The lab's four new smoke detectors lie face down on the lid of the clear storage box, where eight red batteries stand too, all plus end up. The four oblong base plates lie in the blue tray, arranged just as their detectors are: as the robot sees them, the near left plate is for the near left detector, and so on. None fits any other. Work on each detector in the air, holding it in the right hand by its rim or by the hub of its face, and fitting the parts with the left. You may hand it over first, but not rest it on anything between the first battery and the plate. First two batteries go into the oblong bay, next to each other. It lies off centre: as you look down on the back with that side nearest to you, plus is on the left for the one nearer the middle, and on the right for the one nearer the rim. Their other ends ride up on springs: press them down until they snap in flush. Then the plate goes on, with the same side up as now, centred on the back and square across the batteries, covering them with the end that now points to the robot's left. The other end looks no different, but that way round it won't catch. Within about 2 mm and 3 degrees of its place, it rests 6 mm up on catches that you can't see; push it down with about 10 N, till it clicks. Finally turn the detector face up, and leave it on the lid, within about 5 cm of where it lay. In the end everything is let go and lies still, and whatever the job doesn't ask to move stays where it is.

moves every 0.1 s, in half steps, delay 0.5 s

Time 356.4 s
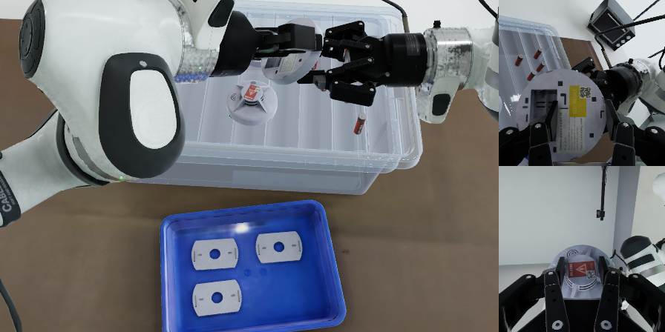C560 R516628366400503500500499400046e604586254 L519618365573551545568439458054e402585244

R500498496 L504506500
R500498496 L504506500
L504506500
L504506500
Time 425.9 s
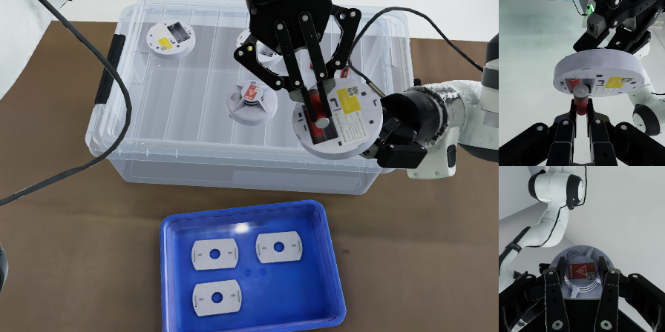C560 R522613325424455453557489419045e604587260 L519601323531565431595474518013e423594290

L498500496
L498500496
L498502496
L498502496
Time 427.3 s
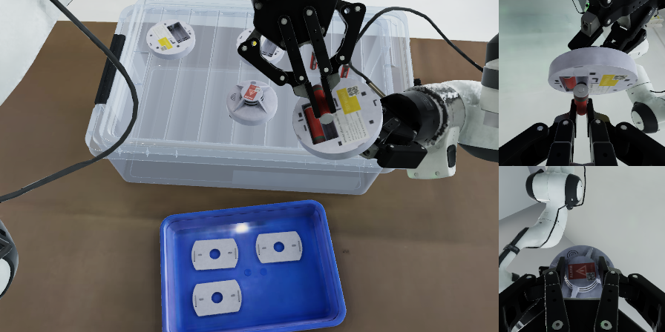C560 R522613325424455453557489419045e604587260 L520599323531565430595473518013e424595292

L502500506
L502500506
L500500504
hold
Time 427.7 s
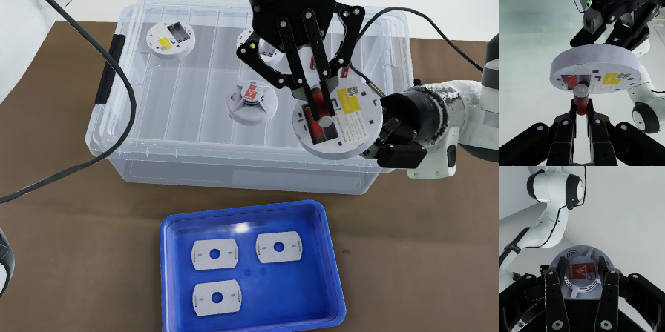C560 R522613325424455453557489419045e604587260 L520599323531565430595474518013e424595291

hold
hold
L504506496
L507512489
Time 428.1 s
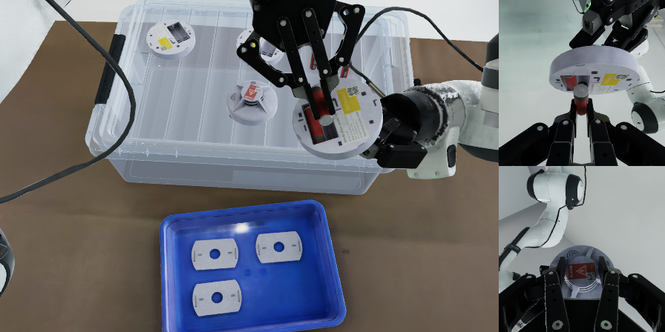C560 R522613325424455453557489419045e604587260 L520599323531565431595474518013e424595291

L507518489
L507520487
L505518490
L503514492
L502512496
L502510500
L500506502
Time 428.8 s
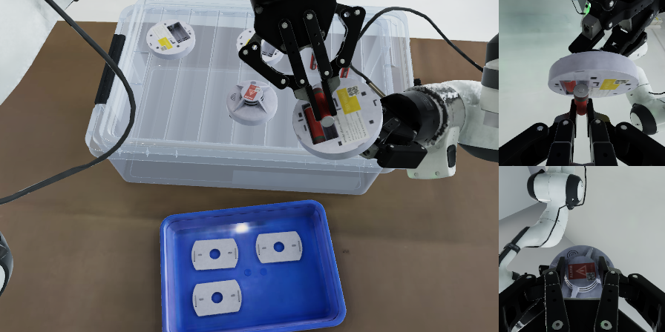C560 R522613325424455453557489419045e604587260 L520601323532564430595474519013e424594290

L500506504
L500506504
L500506504
L500506504
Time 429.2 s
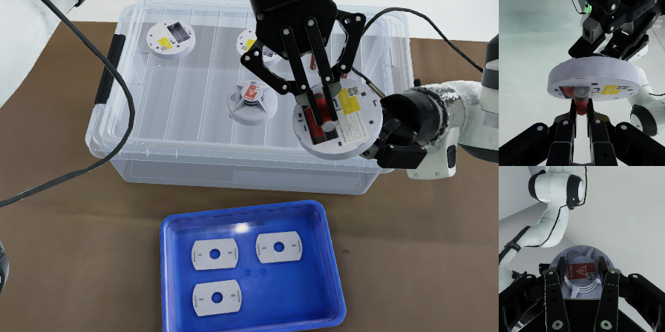C560 R522613325424455453557489419045e604587260 L521602323532564430595474519013e423594290

L500506504
L500506504502502500514
L500506504502502500513
L500506504502500500513
L500506504502500500505
L498506504
L498504502
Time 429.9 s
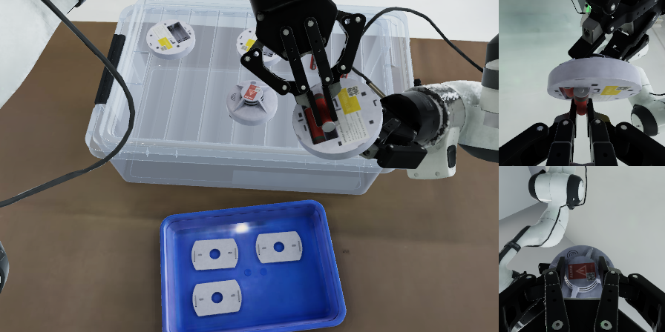C560 R522613325424455453557489419045e604586260 L521602323532564430595473519013e423594290

hold
hold
hold
hold
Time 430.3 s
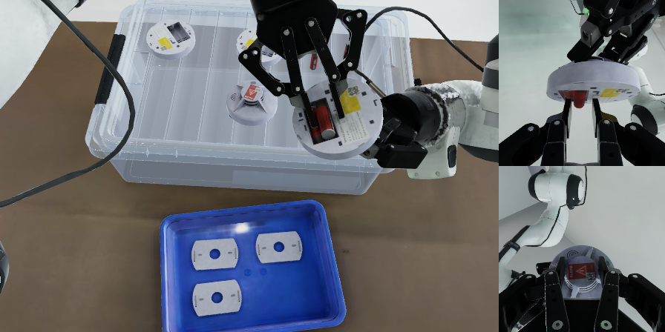C560 R523613325424455453557489419045e604586259 L521603323532564430594472518026e423594290

hold
L498488496
L495478492
L495474482
L494472472
L494476470
L496482470
L498490474496500502474
L498496478496500504474
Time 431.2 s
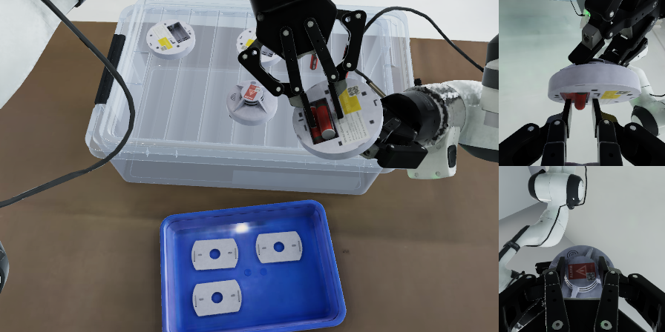C560 R523613325424455453557489419045e604586259 L521603324532565431594473518026e423594289

L501502482494500502475
L503506484496500502491
L503510486
L505512488
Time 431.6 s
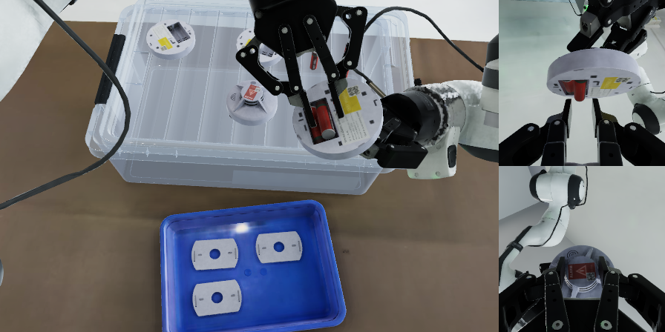C560 R523613325424455453557489419045e604586259 L520601322532565432594471517026e423593288

L505510488
L507514487
L509518489
L509522489
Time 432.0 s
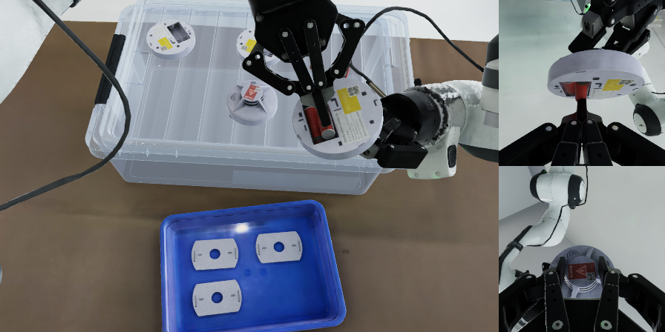C560 R523613325424455453557489419045e604586259 L520602321532565431594472517000e423593288

L509524489
L509522489
R500496500 L507520489
R500496500 L507516489
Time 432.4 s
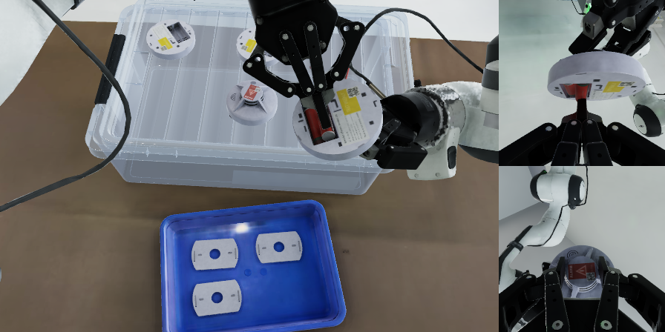C560 R523613325424455453557488419045e604586259 L520602321532565431595472518000e423593288

L503508490
L503508490
L503508490
L503508490
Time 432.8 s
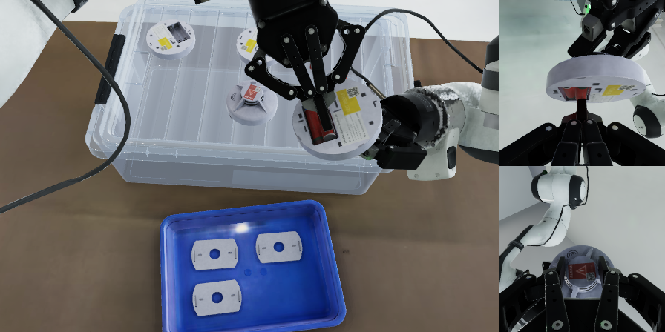C560 R523614325424455454557488419045e604587260 L521604321532564431594472518000e422593287

L503508492
L504508496
L504508498
L504508500
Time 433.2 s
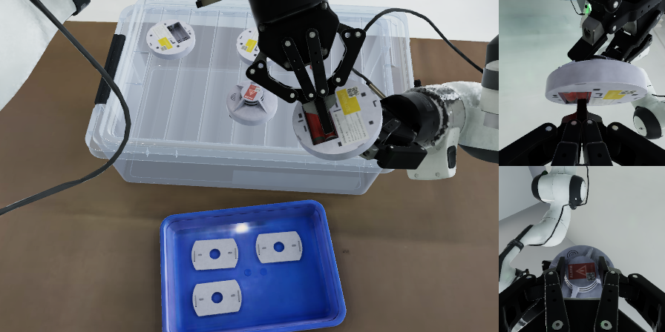C560 R523614325424455453557488418045e604587260 L521604321532564431594472518000e422593287

L504508500
L504508500
L504508500
L504508500
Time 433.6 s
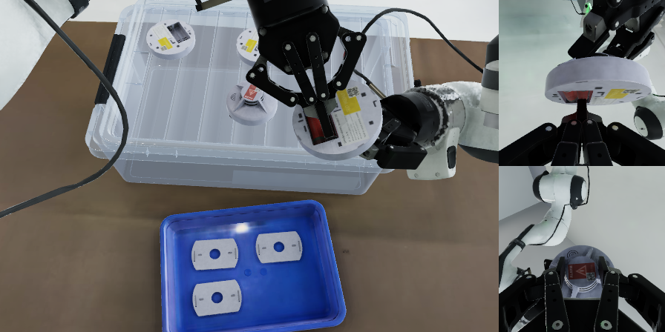C560 R523614325424455453557489418045e604587260 L521604320532564431594472518000e422592286

L504508500
L504508500
L504508500
L504510500
L500500500
L498492498
L488472497498498502500
L480454495498496504500
L461450493498484506500
R498508502 L443448492499472508500
R498512502 L421456491497460510500
R498514502 L409466486497450510500
R496514506 L404488481495444508500
R497514510 L406506474495440508500
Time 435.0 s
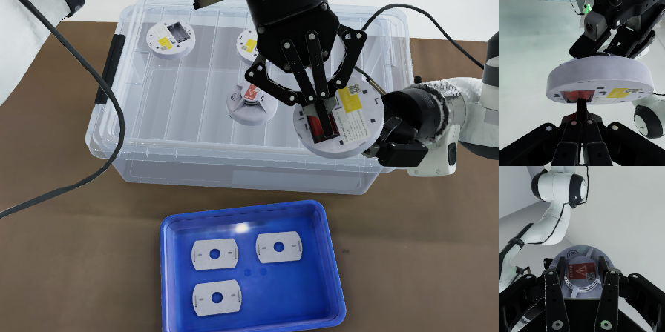C560 R523612325425455452557491419045e604587260 L521603319533565432594472518000e421591284

R495512518 L412528470492444507540
R494508524 L420544469492446505540
R494506528 L434542474492454503540
R492504533 L438546478492456505540
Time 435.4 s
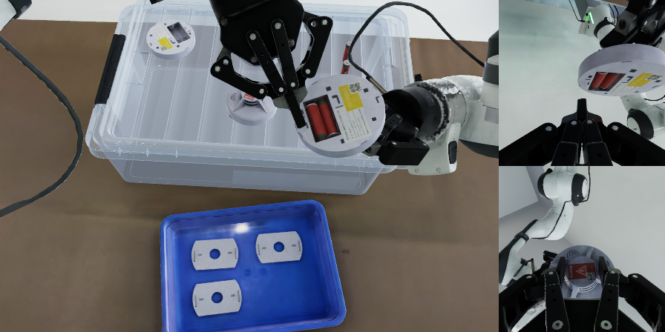C560 R523612325425455452558490419045e604587260 L512599320539568438592477533000e414587275

R491504539 L440544480490456505540
R491504539 L445538484492458505536
R491504541 L445542484492458507522
R489504541 L447546484494456506509
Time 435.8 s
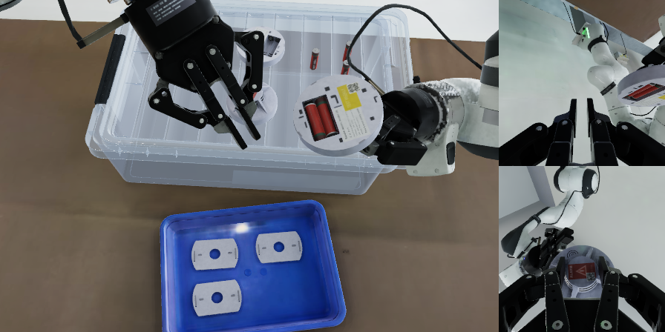C560 R523613326425454453558489419045e603587261 L499606318550570450582481554021e404584255

R491504539 L453540485494460506500
R489504539 L465548484495458510500
R489504541 L475554486495458512500
R489504537 L485550487497460512500
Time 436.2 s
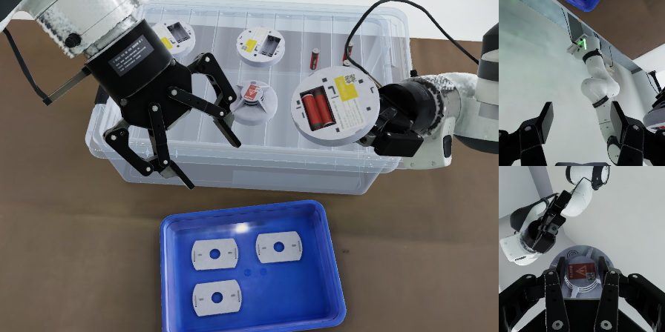C560 R522613329425454453557489419045e603587264 L490616316556571457571485568071e399586240

R489504539 L491554489497460514500
R489504539 L495558490497460516500
R489504537 L497552490497462514500
R489504539 L499556490497462516500
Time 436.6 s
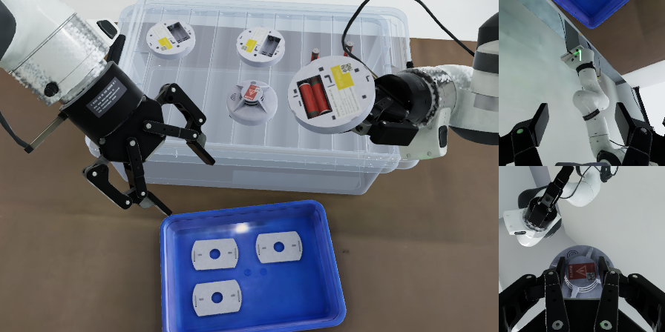C560 R521613334425454453557489419045e602589268 L482629314559573467557490581076e397591226

R489504539 L499556492497460516500
R489504537 L501550492499462514500
R489504539 L503550492499460514500
R487504539 L505552490499460514500
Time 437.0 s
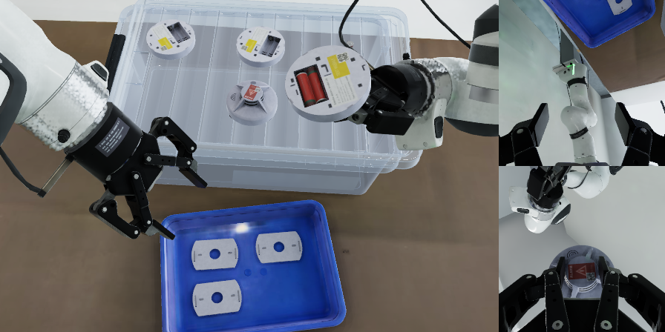C560 R521613338425454453557489419045e602590271 L481642313557578476544496590076e398595217

R489504539 L507546491499462512500
R487504537 L511548489501462512500
R487504537 L513550491501460512500
R488504535 L517542491501462510500
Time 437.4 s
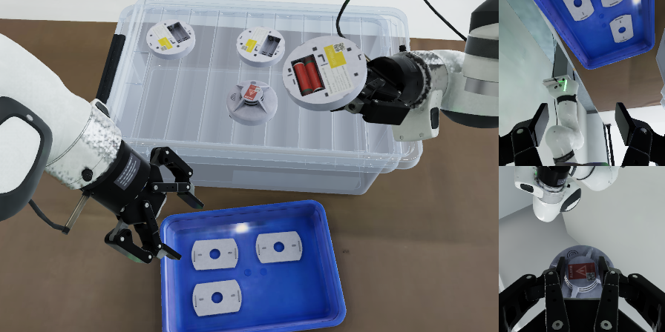C560 R520613341425454453557489419045e601591274 L479654312553583483532499595076e400599211

R488504531 L519546491501462508500
R490504527 L521548491502462506500
R490502523 L523544490502464504500
R491502519 L530548492502470502500
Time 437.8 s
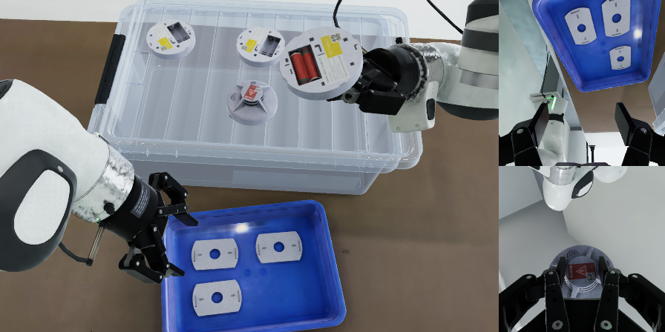C560 R519613345425454453557489419045e600592277 L477668311545589491517502598076e402603205

R491502515 L534550494500474500500
R493502513 L540542493500480496500
R493502511 L546546495498486494500
R495502510 L552552494497490492500e531488516
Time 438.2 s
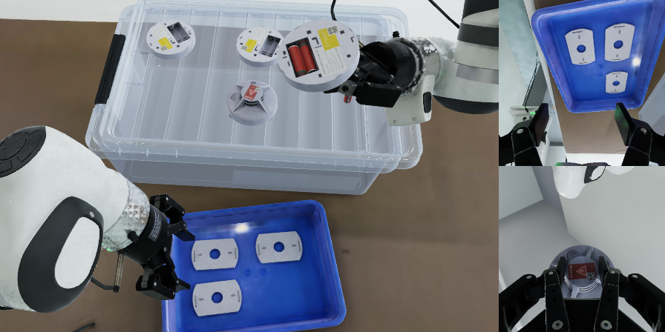C560 R519613348425454453557489419045e600594279 L475681310537593498502501600076e405608200

R496502506 L558548494495492490500e532478526
R498502504 L562556494493496490500
L566560495491498489500
L568558493489500489500
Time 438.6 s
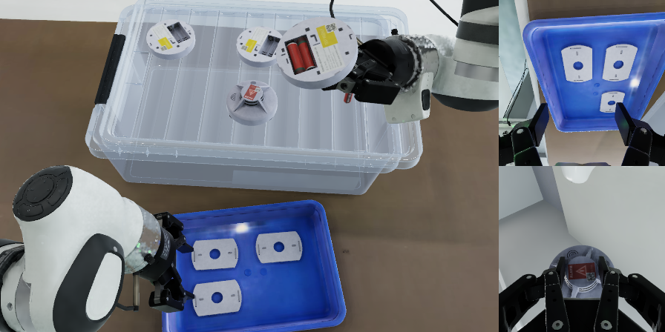C560 R518613350424454453557489419045e600594280 L474695310532595505492497600076e407611197

L570554491487500487500
L572544491487500487500
L572534491487500487500
L571526489487500487500
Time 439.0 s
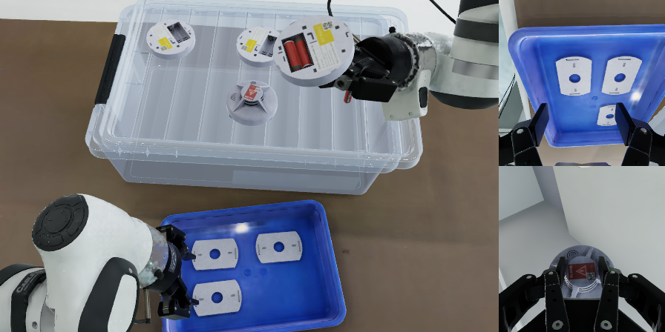C560 R518613350424455453557489419045e599594281 L475705310530595509488494599076e410610199

L575516489487500485500
L577506489489500485500e531472548
L579502489489500485500e531476544
L580500491489500485500
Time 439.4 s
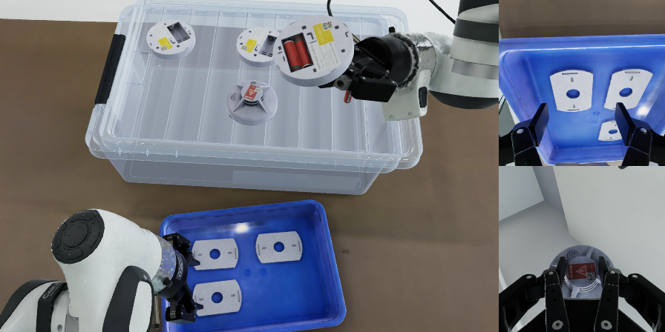C560 R518614351424455453557489419045e599595281 L475714311530595509488494599076e414606204

L580498491489498485500
L582500490489498483500
L581496488489498483500
L579492489489500483500
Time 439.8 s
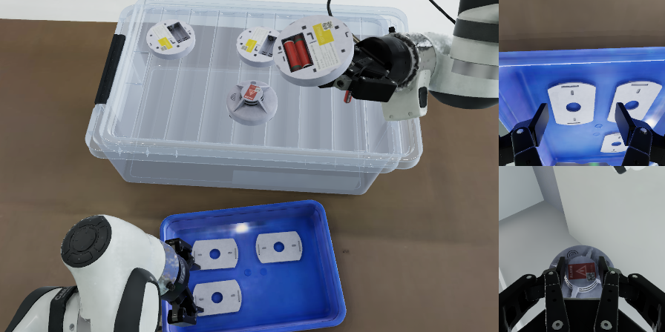C560 R518614351424455453557489419045e599595281 L475720311529595508489495599076e418602209

L577488487489500483500
L577484489489500483500
L577482489489498483500
L577482489489498483500
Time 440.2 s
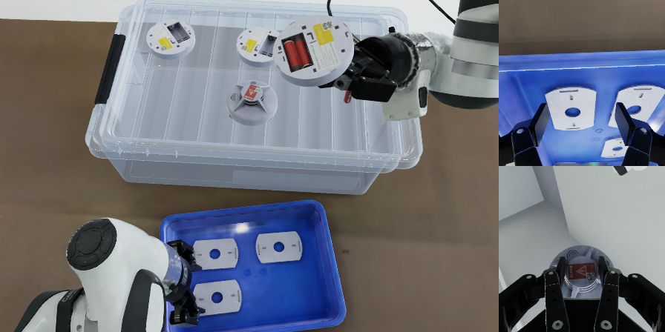C560 R518614351424455453557489419045e599595281 L476722311528595509489494599076e420602210

L569484489489500485500
L552488492491500489500
L532492494494500494500
L514496495
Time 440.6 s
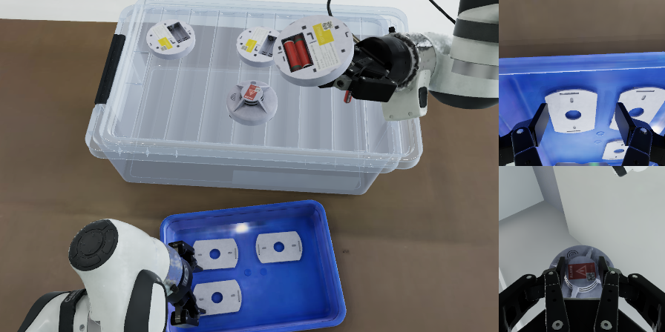C560 R518614351424455453557489419045e599595281 L476723311529595508489495599076e420601212

L502498496
L496500496
L492500499
L492498501
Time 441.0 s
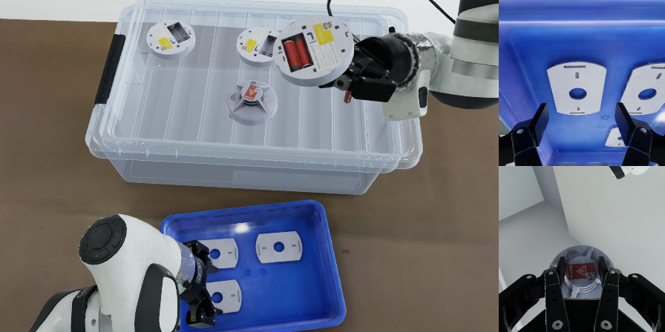C560 R518614351424455453557489419045e599595281 L484721310535594505488499599076e421599215

L492498501
L492498501
L492498501
L492498501
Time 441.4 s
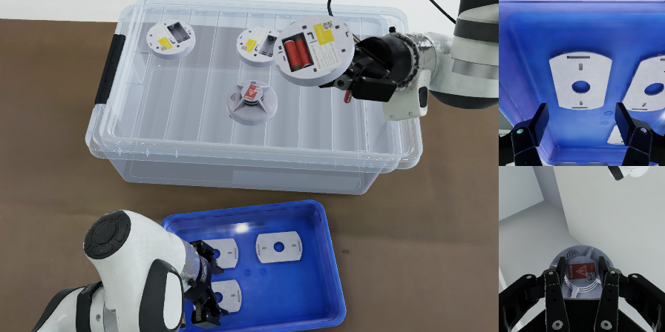C560 R518614351424455453557489419045e599595281 L486721310536593503488501599076e422598217

L492498501
L492498501
L494498500
L496498498
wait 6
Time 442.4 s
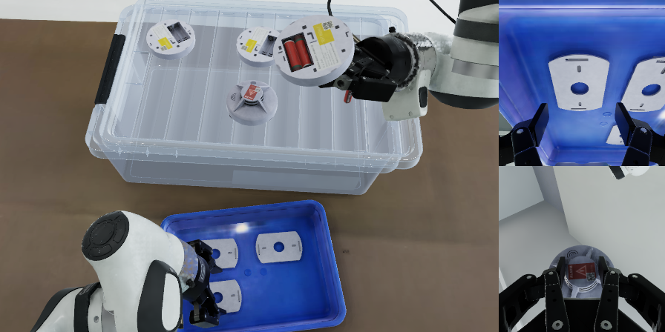C560 R518614351424455453557489419045e599595281 L485721310536593504488500599076e422599216

hold
L500506500
L500512500
L500520500
